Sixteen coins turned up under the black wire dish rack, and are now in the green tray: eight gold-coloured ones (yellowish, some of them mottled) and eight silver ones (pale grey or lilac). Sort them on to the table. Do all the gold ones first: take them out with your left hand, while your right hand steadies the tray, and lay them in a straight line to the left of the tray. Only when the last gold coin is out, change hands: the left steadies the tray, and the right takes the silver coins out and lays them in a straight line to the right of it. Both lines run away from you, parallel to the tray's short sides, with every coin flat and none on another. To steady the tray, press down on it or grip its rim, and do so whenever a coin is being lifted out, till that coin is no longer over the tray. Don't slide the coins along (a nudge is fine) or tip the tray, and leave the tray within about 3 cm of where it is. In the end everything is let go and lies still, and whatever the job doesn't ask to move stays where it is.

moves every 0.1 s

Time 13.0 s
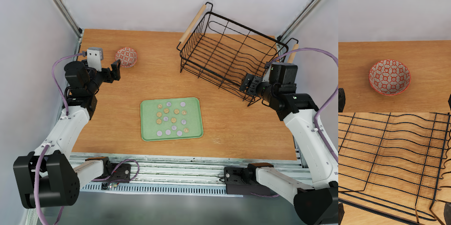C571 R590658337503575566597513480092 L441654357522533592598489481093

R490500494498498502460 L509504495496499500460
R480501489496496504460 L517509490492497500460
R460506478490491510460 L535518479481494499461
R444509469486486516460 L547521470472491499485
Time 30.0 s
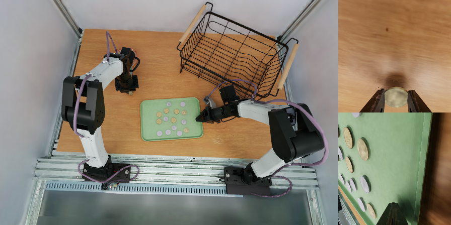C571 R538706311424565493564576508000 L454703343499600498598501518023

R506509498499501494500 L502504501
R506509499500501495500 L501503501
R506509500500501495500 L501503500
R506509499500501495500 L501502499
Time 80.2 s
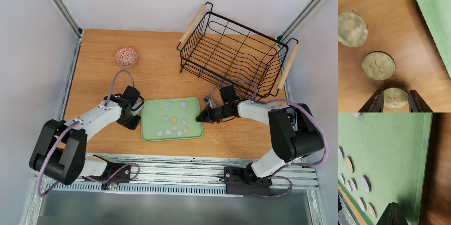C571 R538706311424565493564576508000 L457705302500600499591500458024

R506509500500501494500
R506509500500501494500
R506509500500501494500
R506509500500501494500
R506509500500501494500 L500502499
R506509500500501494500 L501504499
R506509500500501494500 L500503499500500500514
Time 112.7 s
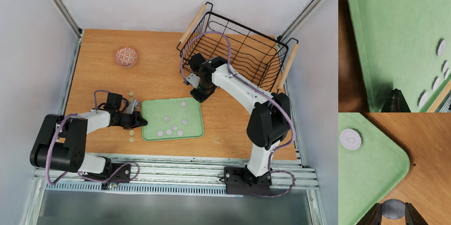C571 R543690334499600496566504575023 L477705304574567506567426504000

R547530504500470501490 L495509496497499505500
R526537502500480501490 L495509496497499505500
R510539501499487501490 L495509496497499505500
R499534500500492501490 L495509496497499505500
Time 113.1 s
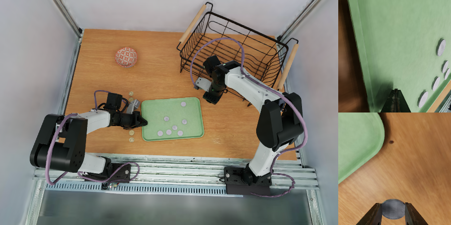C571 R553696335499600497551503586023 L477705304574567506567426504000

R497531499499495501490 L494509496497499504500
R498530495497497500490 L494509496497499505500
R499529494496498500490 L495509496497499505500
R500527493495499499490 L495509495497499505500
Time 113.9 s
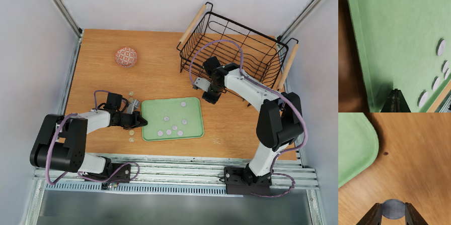C571 R552698337497600501549500587023 L477705304574567506567426504000

R501526489493500498490 L494509496497499504500
R501523489494500499490 L495509496497499505500
R501516492496500499490 L495509495497499505500
R499505497 L495509495497499505500
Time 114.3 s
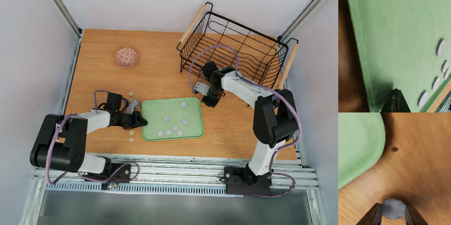C571 R553704334500600495549505587023 L477705304574567506567426504000

R497498502 L495509496497499504500
R497498501 L495509495497499505500
R498498500 L495509495497499505500
R498498500 L495509495497499505500
R499498500 L495509496497499505500
R499498500 L495509496497499504500
R499498500 L495509496497499504500
R499498500 L495509496497499505500
R499498501 L495509495497499505500
R500498501 L495509495497499505500
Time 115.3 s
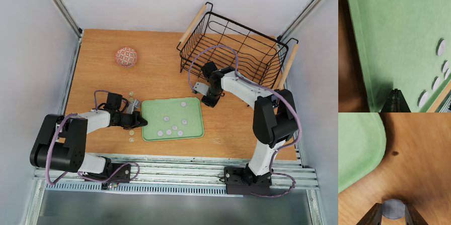C571 R553705334499600496548504588023 L477705304574567506567426504000

R500498501 L495509496497499505500
R500498501 L495509496497499504500
R500498501 L495509496497499505500
R500500501 L495509496497499505500
R500501501 L495509495497499505500
R500501501500500500514 L495509496497499505500
R500501501500500500514 L495509496497499505500
R500501501500500500512 L495509496497499504500
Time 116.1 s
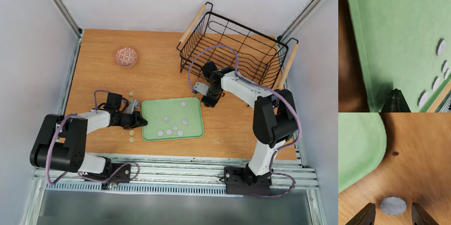C571 R553705334499600496548504587035 L477705304574567506567426504000

L494509496497499505500
R500488501 L494509496497499505500
R500475501 L495509495497499505500
R489464500500509500510 L495509495497499505500
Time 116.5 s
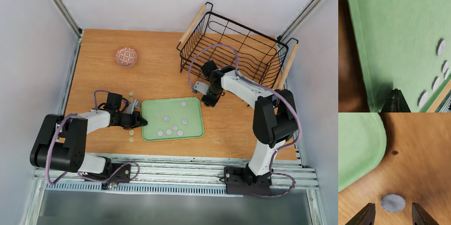C571 R552702335499600495549505587037 L477705304574567506567426504000

R478457499501518501510 L495509495497499505500
R454465495501529501507 L495509495497499505500
R435476490500536500500 L495509496497499505500
R428494488499541500500 L495509496497499505500
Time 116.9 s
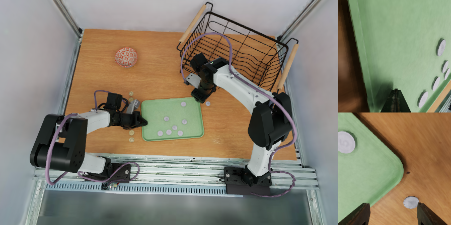C571 R537691336496600500565502576045 L477705304574567506567426504000

R431514488496544499500 L495509496497499504500
R460531489494545497500 L495509496497499505500
R483534495495544497500 L495509496497499505500
R500528500498533498500 L495509495497499505500
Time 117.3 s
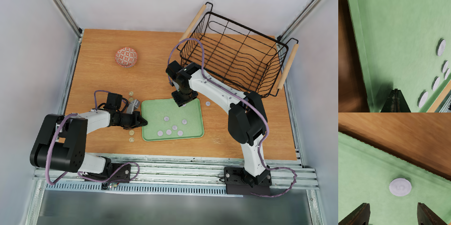C571 R522698331498600497588504548045 L477705304574567506567426504000

R504521505501522499500 L494509496497499505500
R505520504501512499500 L494509496497499505500
R506520503500507498500 L495509496497499505500
R506519503500505498500 L495509495497499505500
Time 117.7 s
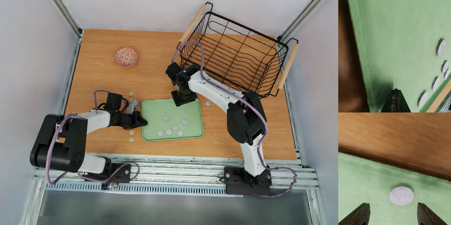C571 R521701332496600498593504537045 L477705304574567506567426504000

R507518502500503498500 L495509495497499505500
R508517501499503498500 L495509496497499505500
R508515500499502497500 L495509496497499505500
R507512501499502498500 L495509496497499505500
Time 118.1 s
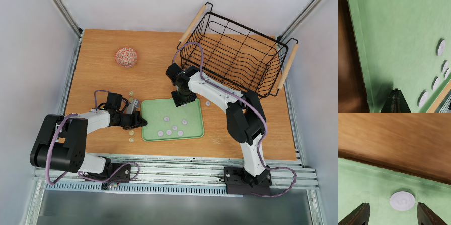C571 R521702332496600499593504537045 L477705304574567506567426504000

R507512501499502497500 L494509496497499505500
R508512501499502497500 L494509496497499504500
R508512501499502497500 L495509496497499505500
R507510501499502498500 L495509495497499505500
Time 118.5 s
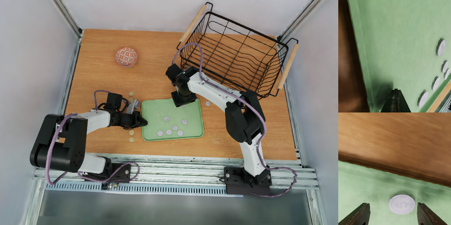C571 R522704332497600498593504536045 L477705304574567506567426504000

R506507500 L495509495497499505500
R503503501 L495509496497499505500
L495509496497499505500
L495509496497499505500
L494509496497499505500
L495509496497499505500
L495509496497499505500
R501502500 L495509495497499505500
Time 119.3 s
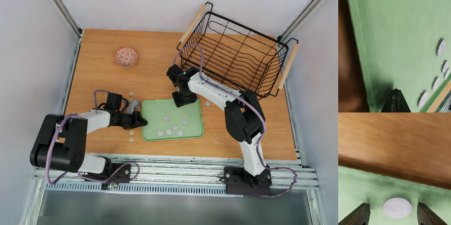C571 R523705331497600497594503535045 L477705304574567506567426504000

R501502500500500499471 L495509496497499505500
R501502500500500499471 L494509496497499505500
R501502500500500500480 L495509496497499505500
R501502499500500500492 L494509496497499505500
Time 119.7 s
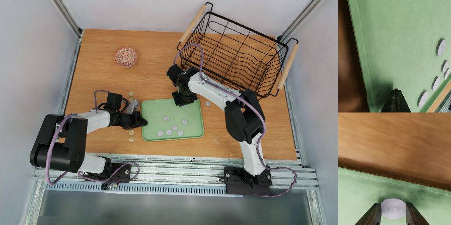C571 R523705332498600498594503535024 L477705304574567506567426504000

R501502499500500500492 L495509496497499505500
R501501499500500500492 L495509496497499505500
R501488499 L495509495497499505500
R501475499 L495509496497499505500
R503466499 L494509496497499505500
R506458499 L494509496497499505500
R503460502 L495509496497499505500
R501464503503499502490 L495509495497499505500
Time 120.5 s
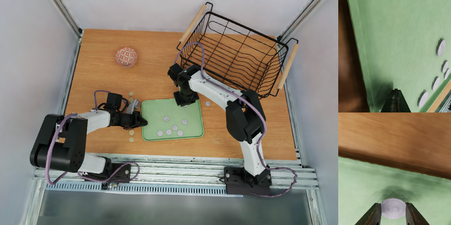C571 R525703330500600494594502534024 L477705304574567506567426504000

R497466504504499503490 L495509495497499504500
R495467505504499504490 L494509496497499505500
R494467506505499504490 L495509496497499505500
R493467507505499504490 L495509495497499505500
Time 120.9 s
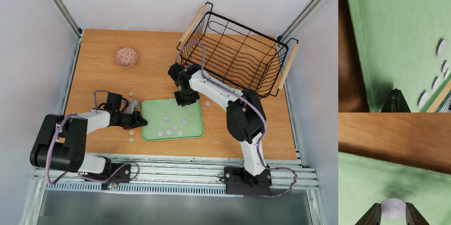C571 R525701330501600494594501534024 L477705304574567506567426504000

R494471506505499504490 L495509495497499505500
R496480503503499503490 L495509496497499505500
R499493499 L495509496497499504500
R500503498 L495509496497499505500
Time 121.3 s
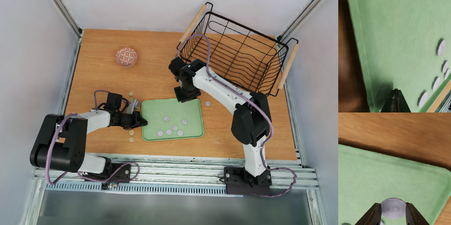C571 R524693332497600499594503534024 L477705304574567506567426504000

R500507498 L495509496497499505500
R499507499 L495509495497499505500
R499507500 L495509496497499505500
R499507500 L495509496497499505500
R499507500 L495509496497499505500
R499506500 L494509496497499505500
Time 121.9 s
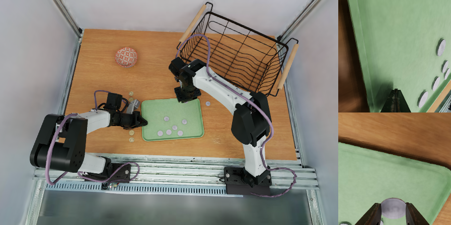C571 R525693331498600498594503534024 L477705304574567506567426504000

R499506500 L494509496497499505500
R499506500 L495509496497499505500
R499504500 L495509495497499505500
R498501501 L495509495497499505500
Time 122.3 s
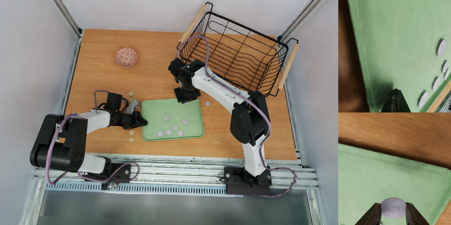C571 R525695331498600497594502534024 L477705304574567506567426504000

L494509496497499505500
L495509496497499505500
R516498497500498500490 L495509496497499505500
R533497494500495500490 L495509496497499505500
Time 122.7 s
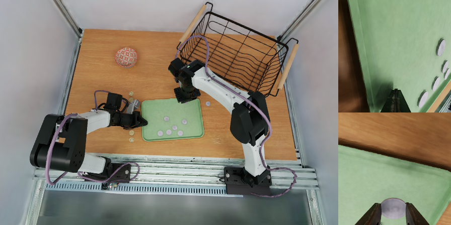C571 R525696331499600497593502536024 L477705304574567506567426504000

R557496488500492500490 L494509496497499505500
R574487487501491501490 L494509496497499505500
R571488491504489504490 L495509496497499505500
R562497493505488504490 L495509495497499505500
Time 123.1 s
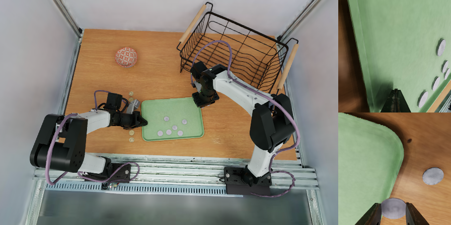C571 R547696327499600494592503540024 L477705304574567506567426504000

R537514495504486503490 L495509495497499505500
R518525496503486502490 L495509496497499505500
R504522499503489502490 L495509496497499505500
R500518500503493502490 L495509496497499505500
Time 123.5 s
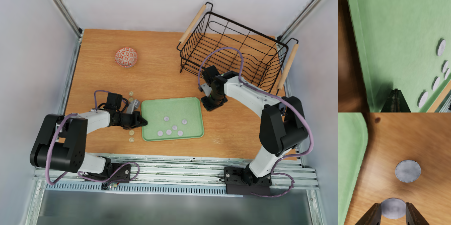C571 R554701326498600496587504549024 L477705304574567506567426504000

R500513499501496501490 L494509496497499505500
R501512497 L494509496497499505500
R502510494 L495509496497499505500
R503509492 L495509495497499505500
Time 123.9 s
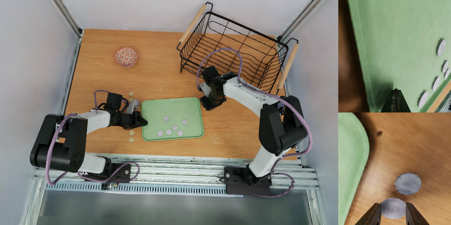C571 R553703328497600499586503552024 L477705304574567506567426504000

R504508491 L495509495497499505500
R504507490 L494509496497499505500
R505507490497500498490 L495509496497499505500
R504506491 L495509496497499505500
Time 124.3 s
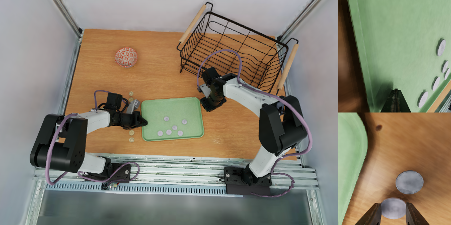C571 R554704327497600498586503552024 L477705304574567506567426504000

R503503495 L495509495497499505500
R501501497 L494509496497499505500
R501501498 L494509496497499505500
L495509496497499505500
L495509495497499505500
L495509495497499505500
L495509496497499505500
R500503499 L495509496497499505500
R500505499 L495509496497499505500
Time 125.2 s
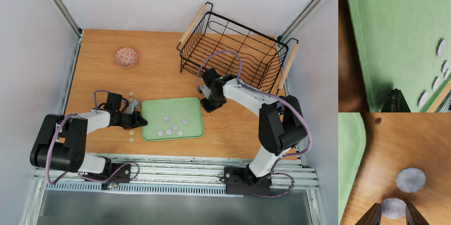C571 R554705326498600497586504552024 L477705304574567506567426504000

R500505499500500500514 L494509496497499505500
R500503500501500501513 L494509496497499505500
R498500502502500501511 L494509496497499505500
R500500503 L495509495497499505500
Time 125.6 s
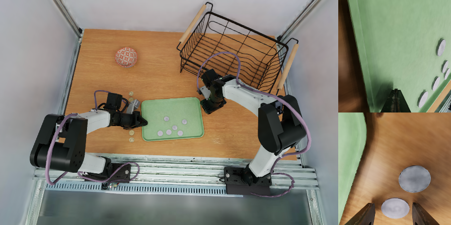C571 R554705325498600495585504552036 L477705304574567506567426504000

R499500503 L495509495497499505500
R500500503 L495509495497499505500
R500500503 L495509496497499505500
R500499503 L495509496497499505500
R500486503 L495509495497499505500
R500472503 L495509496497499505500
R490461501501500500510 L494509496497499505500
R481451500502499501510 L494509496497499505500
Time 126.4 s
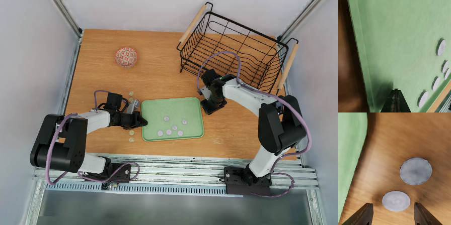C571 R554703324499600493585505552042 L477705304574567506567426504000

R455453497504499502506 L495509496497499505500
R436463490504499502500 L495509495497499505500
R425474483503500501500 L495509495497499505500
R422484482 L494509496497499505500
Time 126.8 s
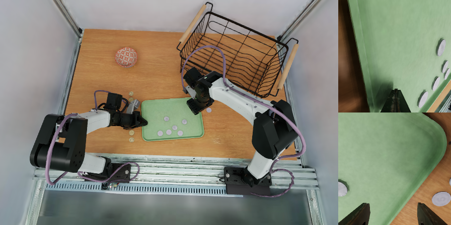C571 R534694321497600497581504558045 L477705304574567506567426504000

R426493483500504499500 L495509496497499505500
R428495484499505499500 L495509496497499505500
R433498485500504499500 L495509495497499505500
R438501486500504500500 L494509496497499505500
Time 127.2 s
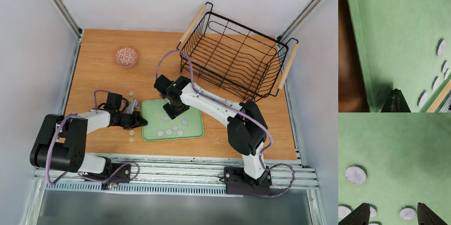C571 R510696316497600497580504560045 L477705304574567506567426504000

R460509490500504499500 L494509496497499505500
R479516495500504499500 L495509496497499505500
R494514500500504499500 L495509495497499505500
R498511505501504500500 L495509495497499505500
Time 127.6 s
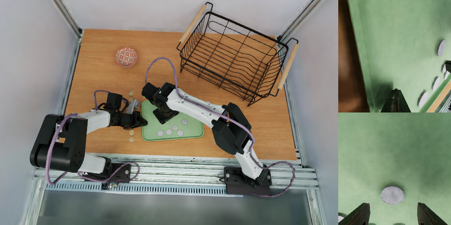C571 R502701313499600496580503560045 L477705304574567506567426504000

R498509505501503501500 L495509496497499505500
R499510504 L495509496497499505500
R500509504 L495509496497499505500
R499508504 L494509496497499505500
